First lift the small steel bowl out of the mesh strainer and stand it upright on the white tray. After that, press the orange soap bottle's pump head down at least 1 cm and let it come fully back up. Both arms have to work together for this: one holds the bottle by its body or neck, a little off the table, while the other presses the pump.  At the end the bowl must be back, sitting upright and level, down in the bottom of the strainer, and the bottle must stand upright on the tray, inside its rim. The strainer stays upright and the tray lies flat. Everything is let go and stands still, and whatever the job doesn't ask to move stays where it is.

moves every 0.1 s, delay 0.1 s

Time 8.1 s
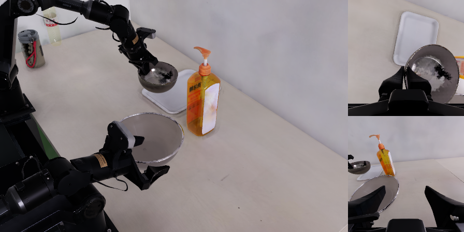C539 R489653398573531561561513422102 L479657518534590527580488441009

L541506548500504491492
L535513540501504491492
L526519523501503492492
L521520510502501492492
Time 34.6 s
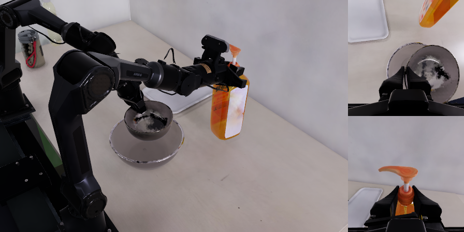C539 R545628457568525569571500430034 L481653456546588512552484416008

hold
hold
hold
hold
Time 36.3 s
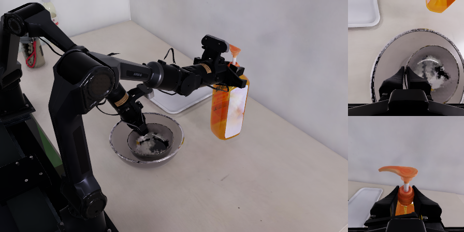C539 R545628457568525569571500430034 L481674455549587509552480417008

L496509505
L496509505502500502493
L497508505
L498506503
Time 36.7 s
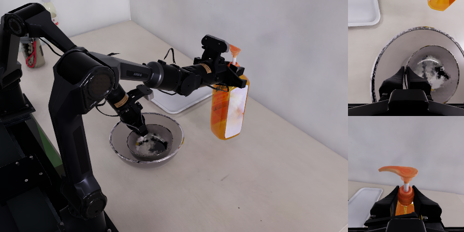C539 R545628457568525569571500430034 L481675455548587510552481417008

L498505503
L498505503
L498504503
L498504503
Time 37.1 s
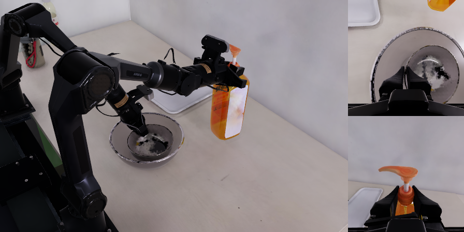C539 R545628457568525569571500430034 L481675455549587510552480417008

L498504502
L498504502
L498503502
L498503502
L498503502
L498503502
L498503502
L498503502
L498503502
L498502501
L499502501
L499502501
L499502501
hold
L499502501
L499502500
hold
L499501500501500500517
L499501500501500500517
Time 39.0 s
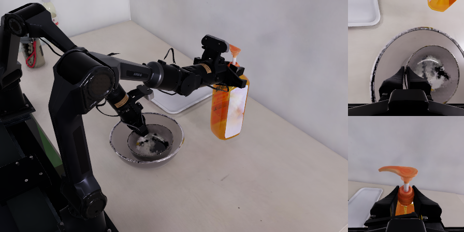C539 R545628457568525569571500430034 L481676456548587510552481417012

L500500499500500500511
L505489495498500498500
L506487495498500497500
L505488495498500497500
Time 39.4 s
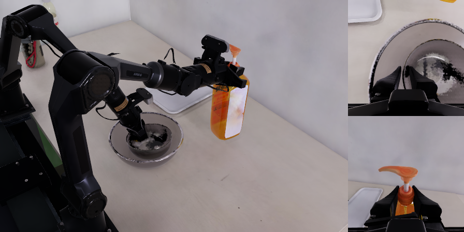C539 R545628457568525569571500430034 L480679457546588512552484416023

L502478495498500497500
L498469494498500498500
R496499509500498500490 L493457495
R491499518500496500490 L490451495
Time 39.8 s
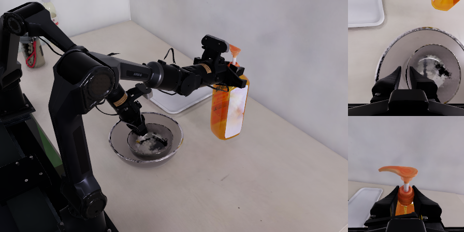C539 R545628457568525569571500430034 L479673457547588512553483417023

R483497533500492500490 L483447498499502499500
R478495544500490500490 L478448501500504499500
R474494553500488500490 L466462519501509500500
R472493557500488500490 L454478537502514501500
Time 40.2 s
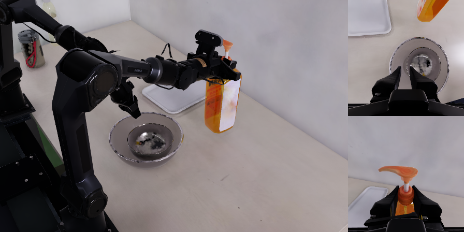C539 R538628469560526575578500438034 L473654459548587511551482416023

R470494558501488500490 L445490550502515500500
R470494558500488500490 L447494554501514497500
R471494557500488500490 L449492553501512492540
R471493557500489500490 L451491552502511489540
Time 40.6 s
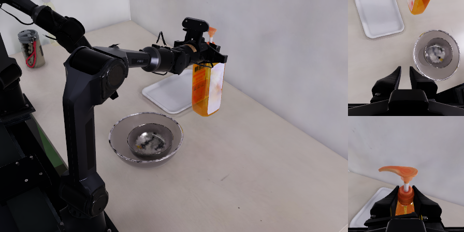C539 R528627489549526583586500449034 L453651477549587506538485409038

R470493557500490500490 L451491553504507485540
R470492557500490500490 L452491554506504482540
R470494556500490500490 L452491554509499479531
R471496554501491500490 L452491555512495478514
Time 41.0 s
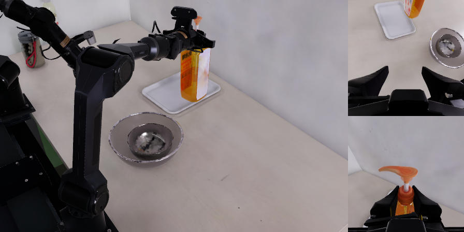C539 R519626508538527588592501460034 L435648496562578509532484407099

R475505546501492500490 L457491550515491479500
R479513538500494499490 L462491546517490480500
R487517524500496499490 L472492535515490484500
R494517512 L479492528514492488500
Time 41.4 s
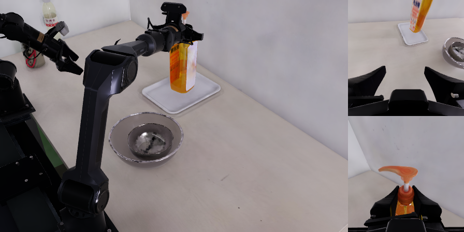C539 R511630521531527591594501467034 L420646510574562526540490409101

R500512504 L491493515508495492500
R503506501503500498490 L498495507504498495500
R502503500504500499490 L502496503502500497500
R502508500 L502497501502501498500
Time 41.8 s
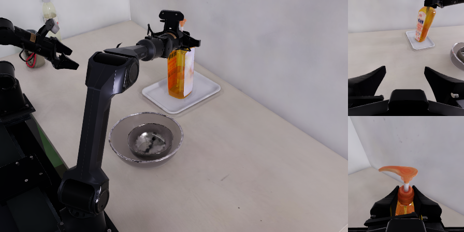C539 R510637523530528591595501469034 L415644515576555535545495411101

R502506499 L502497501
R502506499 L503497500
R502506499 L502498500
R502506499
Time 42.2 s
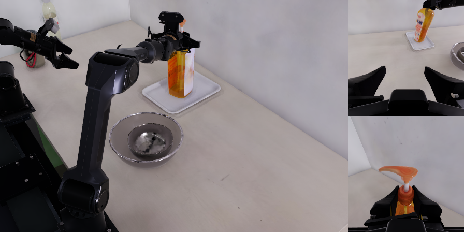C539 R510637524530525592595501469034 L415644515577553535544495410101

R502505499
R502506499
R502505499
R502505499
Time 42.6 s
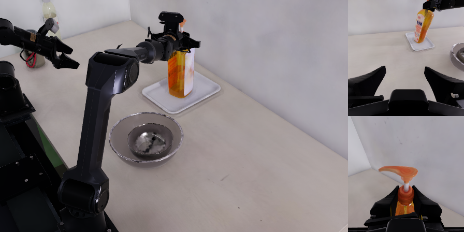C539 R510637524530525592595501469034 L416643515577553535544495411101

R502505499
R502505499
R501505499
R501504499
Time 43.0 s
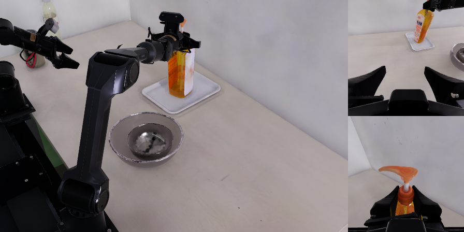C539 R510637523530525592595501469034 L416643515577553535544495410101

R501504499
R501504499
R501504499
R501504499
R500504500
R500504500
